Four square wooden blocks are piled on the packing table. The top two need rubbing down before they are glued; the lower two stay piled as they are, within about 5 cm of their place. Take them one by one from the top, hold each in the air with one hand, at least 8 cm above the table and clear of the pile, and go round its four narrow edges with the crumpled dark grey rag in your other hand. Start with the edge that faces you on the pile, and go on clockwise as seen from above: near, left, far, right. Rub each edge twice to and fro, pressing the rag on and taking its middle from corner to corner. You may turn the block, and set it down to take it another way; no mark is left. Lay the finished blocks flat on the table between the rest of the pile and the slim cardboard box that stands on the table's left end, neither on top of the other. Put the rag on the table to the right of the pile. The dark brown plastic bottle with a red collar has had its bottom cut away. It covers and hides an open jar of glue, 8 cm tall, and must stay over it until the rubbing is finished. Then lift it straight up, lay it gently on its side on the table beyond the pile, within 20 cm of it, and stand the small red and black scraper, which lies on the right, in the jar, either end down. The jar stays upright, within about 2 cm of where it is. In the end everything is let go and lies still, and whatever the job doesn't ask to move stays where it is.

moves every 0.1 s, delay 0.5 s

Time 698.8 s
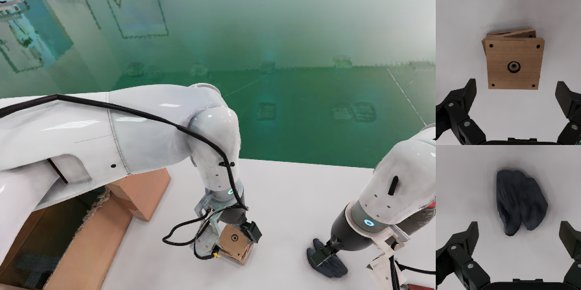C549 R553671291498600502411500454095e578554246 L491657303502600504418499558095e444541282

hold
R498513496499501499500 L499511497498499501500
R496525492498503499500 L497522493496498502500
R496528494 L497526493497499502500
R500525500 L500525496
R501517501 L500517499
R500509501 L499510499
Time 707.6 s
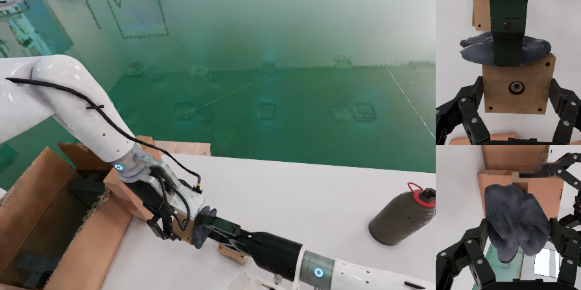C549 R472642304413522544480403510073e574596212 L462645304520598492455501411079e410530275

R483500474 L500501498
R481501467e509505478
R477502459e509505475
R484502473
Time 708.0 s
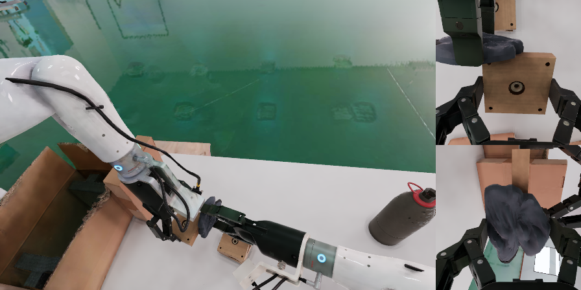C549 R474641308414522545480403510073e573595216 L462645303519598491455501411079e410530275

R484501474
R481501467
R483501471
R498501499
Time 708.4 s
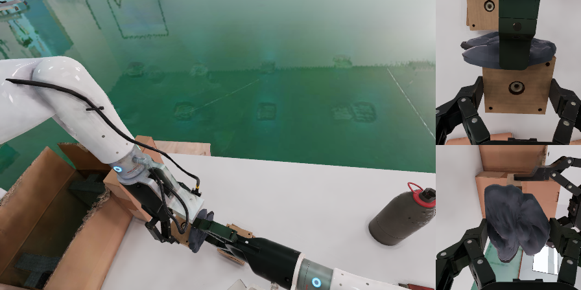C549 R469640299414522546481402510073e576597206 L461645302519598490455500411079e410531275

R509501520
R507500518
R509499522 L499500494
R511498528 L498501494
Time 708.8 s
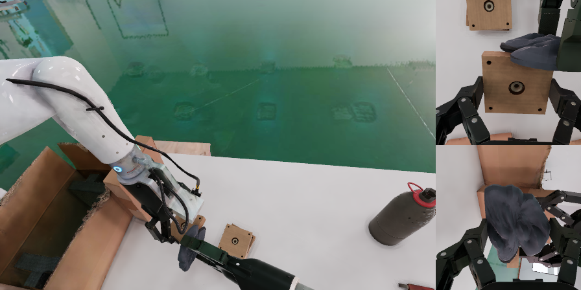C549 R464640290414522546481402510073e578599200 L461645302519598490455500411079e410531275

R517497537 L498501493
R508496523 L498501493
R507496523 L498501493
R511496529 L498501493
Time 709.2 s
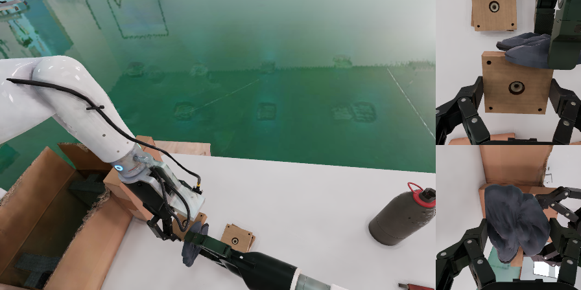C549 R466641293413522544480402510073e577598204 L462645304520598491455501411079e410530275

R509495524 L498501493
R504493501 L490512499498493503490
R505494486 L482522505498485506490
R516495482 L476528509499483508490
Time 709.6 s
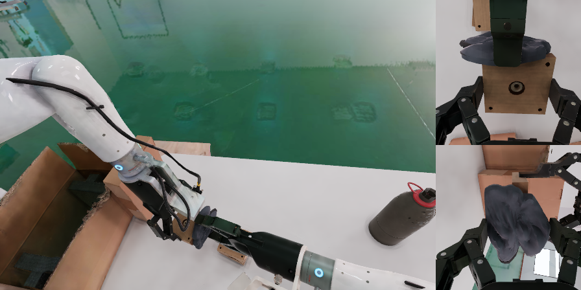C549 R472642304413522544480403510073e575595213 L462645304520598492455501411079e410530275

R526498484 L474528511499483508490
R517498491 L476528510499483508490
R505499496 L477527509500483508490
L479526507501483508490
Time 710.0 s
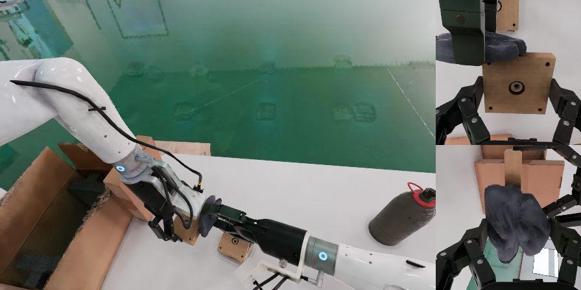C549 R475640309413521544481402509073e574593217 L462647304519598491462499407079e411531275

L480526506501483508490
Re503497503 L482526505501484507490
Re503497503 L483525505501484507490
L484528504501484507490
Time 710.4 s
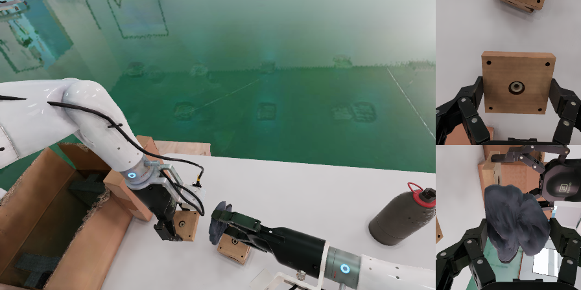C549 R482638304413522544481402509073e580593212 L456657308513599494489496401079e414535277

L486529502501487506490
L487520500501493505490
L488516500501498503490
L490517501
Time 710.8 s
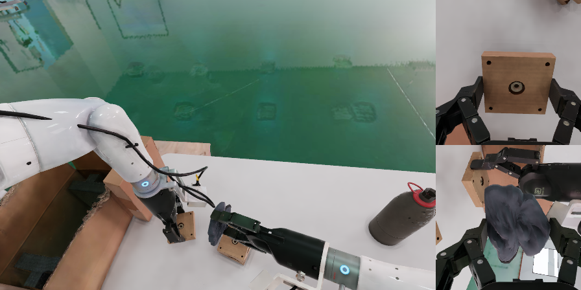C549 R482638303413521544481402510073e581592212 L452667311506600498516497401079e418539278

L488513500
L490507501
L491506501
L491505500500501502517
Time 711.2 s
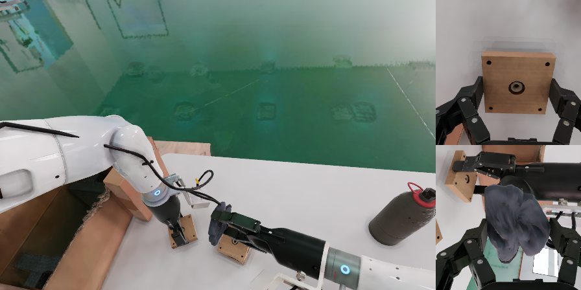C549 R482638304413521544481402510073e581592212 L451676312502600499532499405079e422544279

L490502500500501503517
L490501501500500503514
L489501500500500502505
L488501500
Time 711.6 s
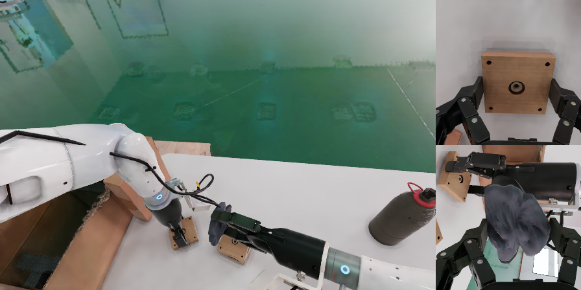C549 R482638303413521544481402510073e581592212 L451680312502600500532499405079e422547278

L488501500
L492501501
L495496501500502501500
L497493500
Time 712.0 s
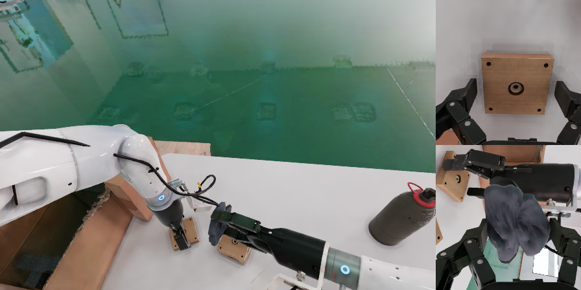C549 R482638303413522544481402510073e581592212 L451681312502600500532499405094e423547278

L499492500500502500500
L498492500500502500500
L498492500500502501500
L499493500500502501500
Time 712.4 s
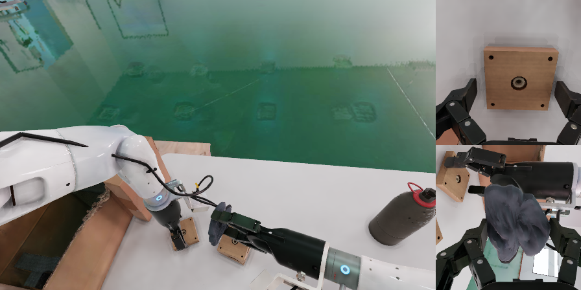C549 R482638303413522544481402510073e581592212 L449681312500600500531499405094e423547278

L499495500
L499498500500523500500
L499499500500544500500
L499500499500548500500
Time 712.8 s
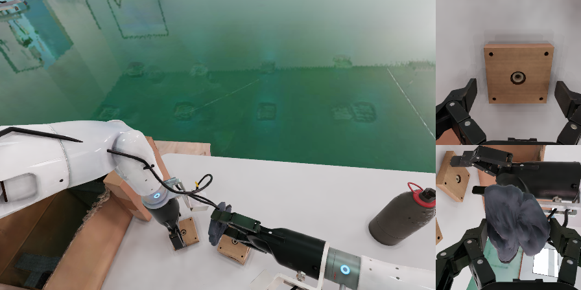C549 R482638303413522544481402510073e581592212 L449678312500600500528499404094e422545278

L498501498500548500500
L498501498500548500500
L498501499500548500500
Re502497504 L499501499499548500500
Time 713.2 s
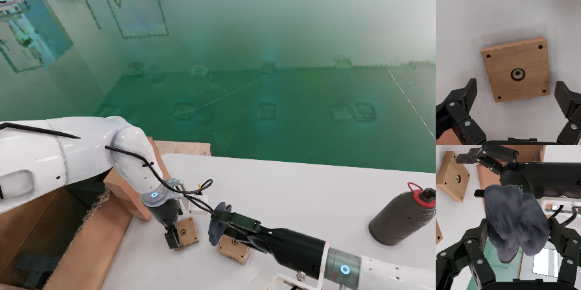C549 R482638303413522544481402510073e581592212 L449676312500600500502500400094e422544279

Re502497504 L499500499499548501500
L500500498500526500500
L500501498500504500500e496505498
hold
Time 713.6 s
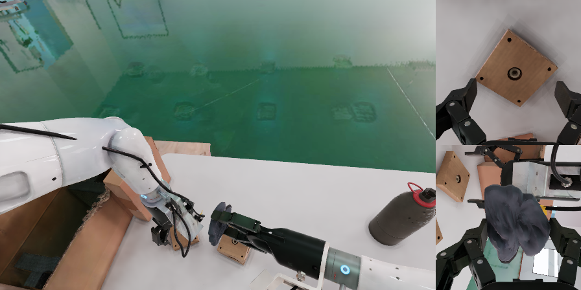C549 R482638303413522544481402510073e581592212 L449676312500600500433500426094e420544278

hold
hold
hold
hold
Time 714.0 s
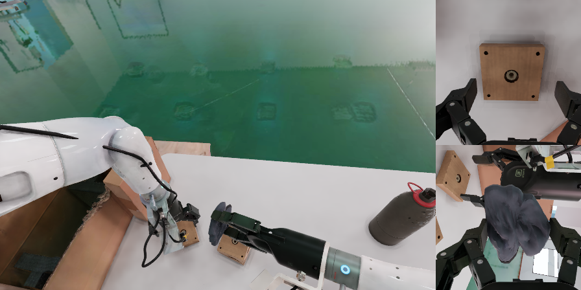C549 R482638304413522544481402509073e582591212 L448676312500600500405500469094e420545278

hold
hold
hold
L504500498
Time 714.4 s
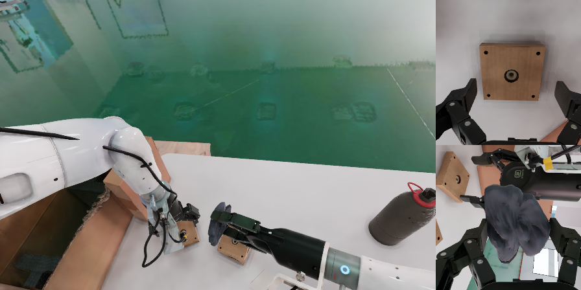C549 R482638303413521544481402510073e582591213 L448676312500600500405500469094e420546278

L507501497500499500500
L506509498
L502518499
L501515499
L502509500
L502504501500501500460
L502501500500500499460
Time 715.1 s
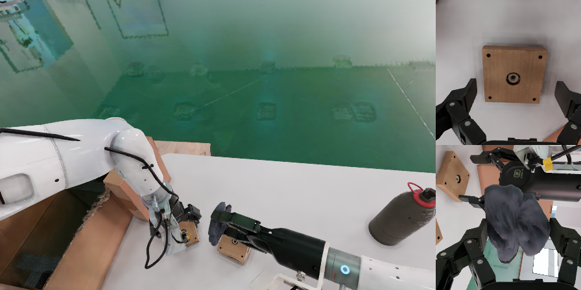C549 R482638303413521544481402510073e582591213 L449677311500600500406500467094e421547278

L502500500500500499460
L501500500500500500460
L502500501500501500460
L502500501500501500460
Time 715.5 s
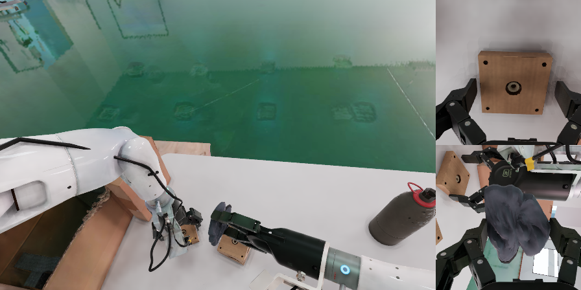C549 R482638303413521544481402510073e582591213 L449681311499600500406499467089e422550278

L503485499499494498490
L504469497499489497490
L504466500499485497490
L504471498497483496490
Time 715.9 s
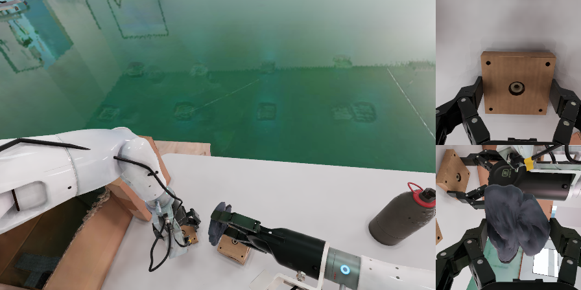C549 R482638303413521544481402510073e582591213 L450682311500600500406500467079e422550277

L506473497497483496490
L506473497497482496490
L509472495496483496490
L509471494496482496490
